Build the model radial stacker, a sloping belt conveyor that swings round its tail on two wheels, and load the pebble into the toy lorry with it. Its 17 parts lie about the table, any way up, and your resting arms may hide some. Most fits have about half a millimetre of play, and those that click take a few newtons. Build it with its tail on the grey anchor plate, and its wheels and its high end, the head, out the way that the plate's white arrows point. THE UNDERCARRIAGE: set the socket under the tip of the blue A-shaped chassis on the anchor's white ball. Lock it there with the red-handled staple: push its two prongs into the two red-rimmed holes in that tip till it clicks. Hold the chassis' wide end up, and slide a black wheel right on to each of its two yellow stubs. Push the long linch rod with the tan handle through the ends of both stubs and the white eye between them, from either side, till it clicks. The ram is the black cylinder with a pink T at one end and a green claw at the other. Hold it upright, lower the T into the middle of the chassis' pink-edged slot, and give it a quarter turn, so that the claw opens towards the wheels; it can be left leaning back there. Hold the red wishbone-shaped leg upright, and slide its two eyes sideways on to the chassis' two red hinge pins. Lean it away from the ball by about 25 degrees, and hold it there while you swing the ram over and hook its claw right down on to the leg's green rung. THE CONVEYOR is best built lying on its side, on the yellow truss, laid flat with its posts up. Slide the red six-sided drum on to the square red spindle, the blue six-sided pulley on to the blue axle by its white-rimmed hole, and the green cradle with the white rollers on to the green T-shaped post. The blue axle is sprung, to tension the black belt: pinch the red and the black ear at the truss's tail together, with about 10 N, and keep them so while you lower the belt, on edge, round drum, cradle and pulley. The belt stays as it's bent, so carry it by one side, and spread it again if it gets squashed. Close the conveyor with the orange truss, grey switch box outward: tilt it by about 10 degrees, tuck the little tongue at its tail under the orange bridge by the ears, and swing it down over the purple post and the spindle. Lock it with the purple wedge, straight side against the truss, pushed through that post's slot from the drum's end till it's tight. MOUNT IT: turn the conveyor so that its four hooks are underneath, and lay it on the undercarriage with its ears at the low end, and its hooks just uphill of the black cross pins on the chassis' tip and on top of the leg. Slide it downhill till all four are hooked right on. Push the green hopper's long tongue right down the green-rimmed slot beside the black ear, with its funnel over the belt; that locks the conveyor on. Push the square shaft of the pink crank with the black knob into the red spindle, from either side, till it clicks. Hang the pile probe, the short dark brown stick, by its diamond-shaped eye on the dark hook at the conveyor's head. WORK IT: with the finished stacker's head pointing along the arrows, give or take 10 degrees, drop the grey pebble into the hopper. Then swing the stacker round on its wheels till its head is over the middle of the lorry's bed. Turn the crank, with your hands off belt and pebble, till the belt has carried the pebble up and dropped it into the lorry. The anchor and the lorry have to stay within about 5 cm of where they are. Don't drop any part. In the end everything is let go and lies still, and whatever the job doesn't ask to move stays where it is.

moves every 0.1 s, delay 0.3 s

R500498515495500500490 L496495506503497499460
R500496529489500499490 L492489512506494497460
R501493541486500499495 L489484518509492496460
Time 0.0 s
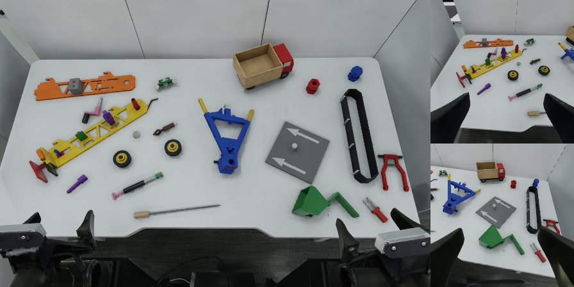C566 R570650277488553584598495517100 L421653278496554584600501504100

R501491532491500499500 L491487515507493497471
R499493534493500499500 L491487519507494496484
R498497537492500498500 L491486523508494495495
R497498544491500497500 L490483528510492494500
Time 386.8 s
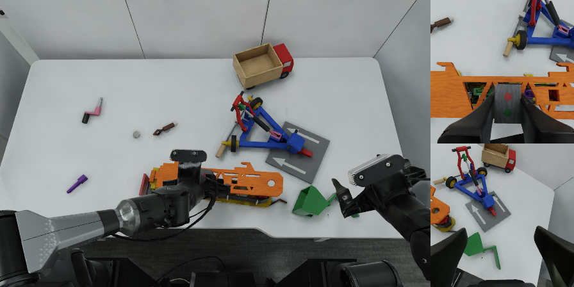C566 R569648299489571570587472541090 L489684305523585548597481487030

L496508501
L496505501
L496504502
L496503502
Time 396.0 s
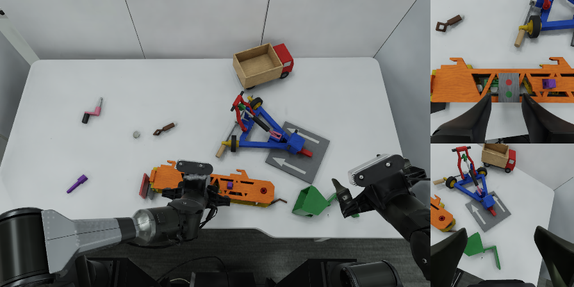C566 R569648299489571570587472541090 L486688301509586550599500484040

L455495503494511511500
L456498506494509510500
L456500507494507509500
L456501507494506508500
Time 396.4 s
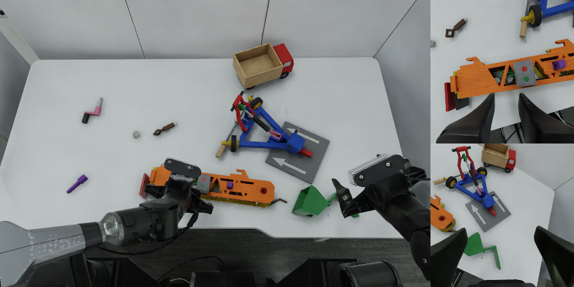C566 R569648299489571570587472541090 L475683299509589545594507468031

L456502507493505508500
L470501504495503505500
L470502503494502504500
L467503504494501503500
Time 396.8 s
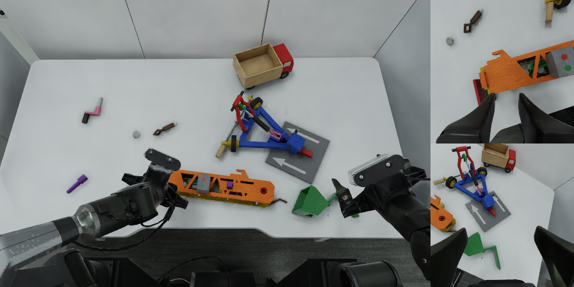C566 R569648299489571570587472541090 L461684302502592539591515460031

L459504506493501504500
L472502503495502502500
L471502501494502501500
L467503501493501500500
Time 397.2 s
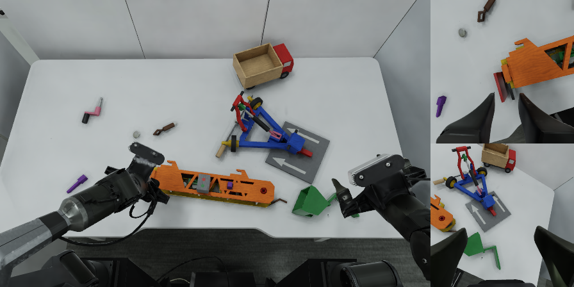C566 R569648299489571570587472541090 L449685305496595532589518458031

L461504501492500501500
L460504499492501500500
L459505498493501499500
L462505497493501498500
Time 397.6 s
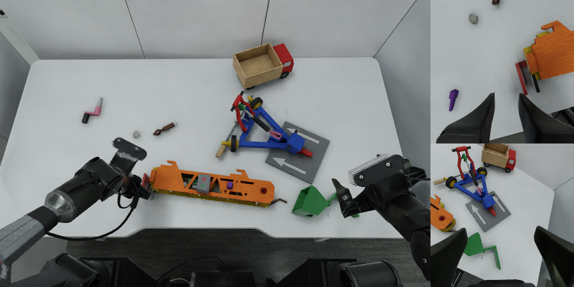C566 R569648299489571570587472541090 L437686306494597525588517456031

L462506495493502496500
L462507494493502495500
L467506496495502495500
L467506497497503494500
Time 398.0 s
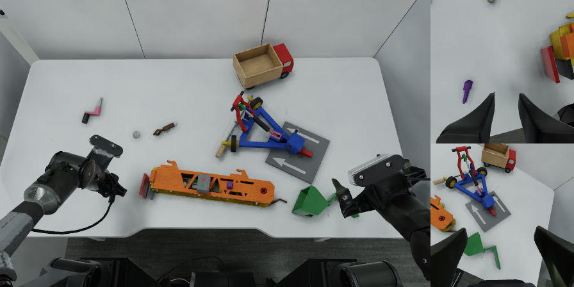C566 R569648299489571570587472541090 L423688306494598518589513456031

L465505498499503493500
L471503500500504494500
L471503501502506494500
L472503502503506494500
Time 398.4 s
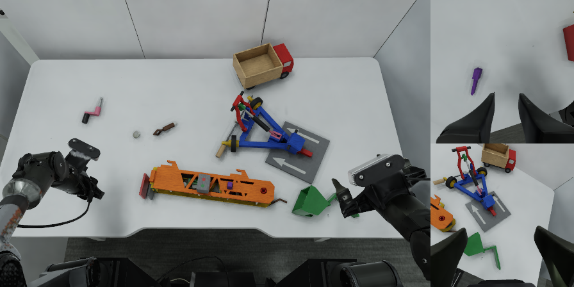C566 R569648299489571570587472541090 L411691303499599511589506455031

L474503502503506494500
L478503505505508494500
L482502506505509495500
L485502507505510496500
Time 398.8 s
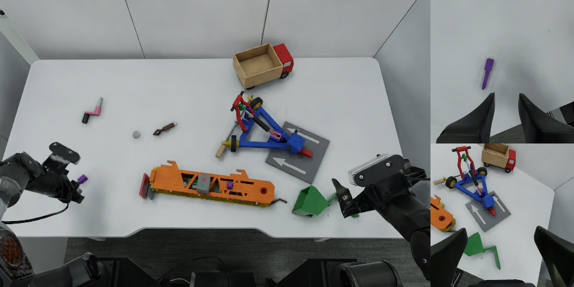C566 R569648299489571570587472541090 L401693302506599511587500451031

L487501507505509496500
L491500506504506497500
L494500508504507497500
L496501509504508498500
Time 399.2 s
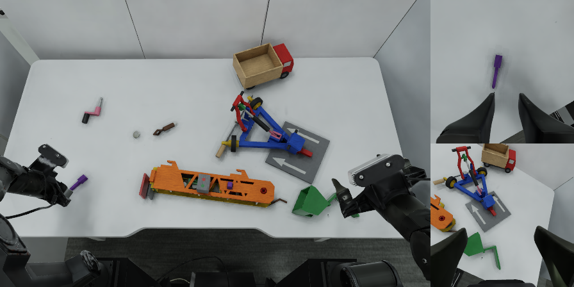C566 R569648299489571570587472541090 L395695303512598513582497443031

L496502511505509497500
L496502511505510497500
L496501511505509498500
L498499508504506499500
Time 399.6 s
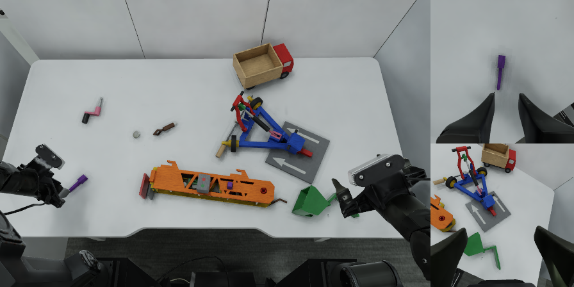C566 R569648299489571570587472541090 L393696304516598515577497436031

L499498506503503499500
L499497505
L499497504
L499497504
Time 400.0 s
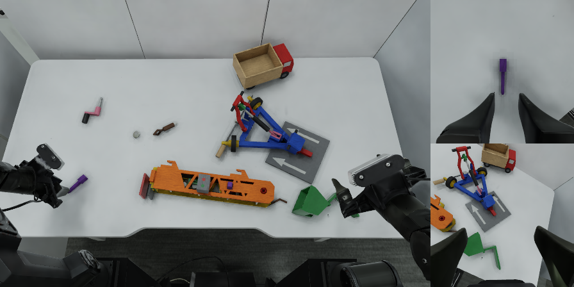C566 R569648299489571570587472541090 L392697306519597516571498430031

L499497504
L499498504
L499499502
hold
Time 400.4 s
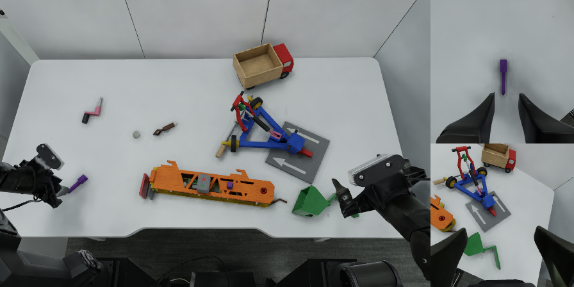C566 R569648299489571570587472541090 L392697306519597517571498429031

hold
hold
hold
L502509502
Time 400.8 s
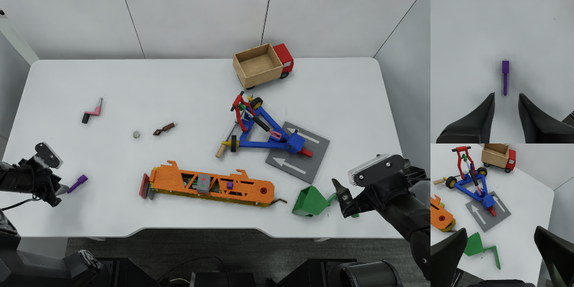C566 R569648299489571570587472541090 L392697307520596518571499429031

L503517504
L502517504
L502518504
L503516503
L505516501
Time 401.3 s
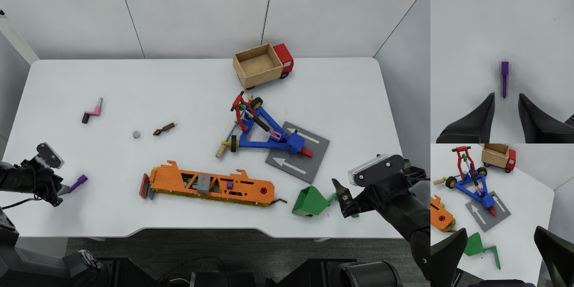C566 R569648299489571570587472541090 L392699307521596518571497430031

L504513501
L503512500
L503511500
L504511500
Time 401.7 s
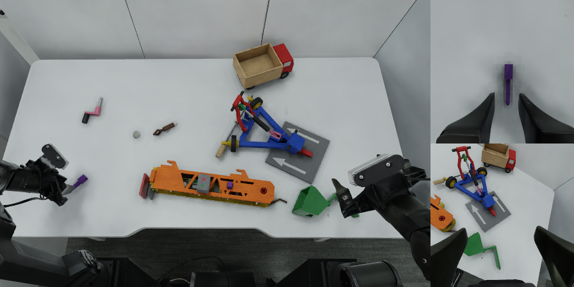C566 R569648299489571570587472541090 L392703309520596518571498430031

L504510500
L503508499
L503508499
L503506498500500501483
